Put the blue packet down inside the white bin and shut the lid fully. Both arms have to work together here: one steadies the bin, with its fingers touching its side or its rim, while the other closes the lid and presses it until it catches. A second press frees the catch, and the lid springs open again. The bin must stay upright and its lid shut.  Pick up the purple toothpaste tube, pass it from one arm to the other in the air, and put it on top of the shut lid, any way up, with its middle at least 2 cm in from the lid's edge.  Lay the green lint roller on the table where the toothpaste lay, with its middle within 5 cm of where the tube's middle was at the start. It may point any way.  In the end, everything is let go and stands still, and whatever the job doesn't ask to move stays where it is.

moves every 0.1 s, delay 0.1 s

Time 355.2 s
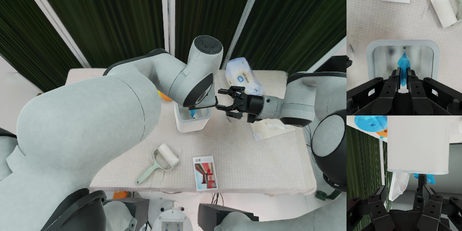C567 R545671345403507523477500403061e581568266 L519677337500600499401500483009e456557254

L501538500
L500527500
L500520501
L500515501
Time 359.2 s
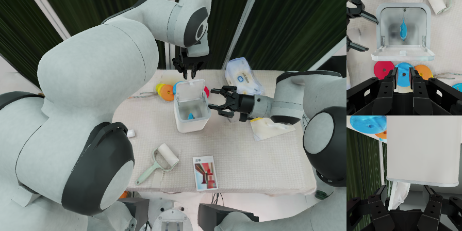C567 R538674347403507523477500403061e579570269 L515657363503599483401500483020e459565270

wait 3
R501500500
hold
hold
R500502500
R500504500
R500505500
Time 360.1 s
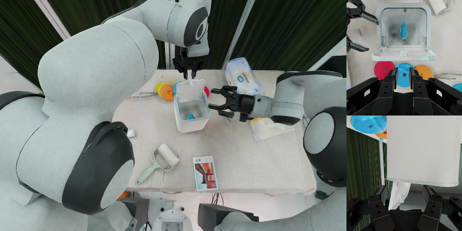C567 R538674347403507523477500403061e579570269 L515657363503598483401500483020e459565270

R500505500
R500505500
R500505500
R500505500
R500505500
R500504500
R500504500
R500504500
R500504500 L501500492
R500504500 L503501484
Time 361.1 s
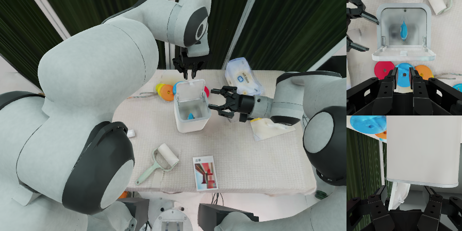C567 R538674347403507523477500403061e580570270 L515658362503598483401500483020e458564269

R500504500 L504500475502499500500
R500504500 L504500472504499500500
R500504500 L504502466505500501500
R500503500 L504505463506500502500
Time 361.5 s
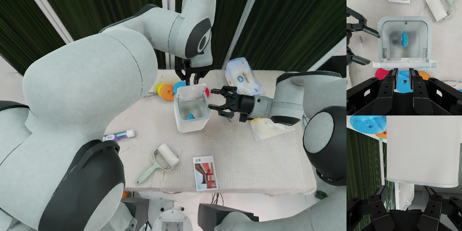C567 R538674347403507523477500403061e580570270 L518658351503599486401501483020e456560261

R500503500 L504512463507499502500
R500503500 L504517465507499501500
R500503500 L502523472507500501500
R500503500 L502525477506500501500
